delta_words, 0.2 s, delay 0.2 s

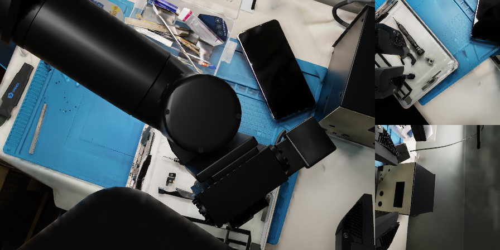R 265 627 32, 16 27 95, 99 -2 -16, 82. L 55 779 37, 0 100 0, 55 1 -84, 21. Camera 838, 0 98 18, 100 0 0

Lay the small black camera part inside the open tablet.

R open 1 L left 17 up 10 away 10 ccw 1 open 39
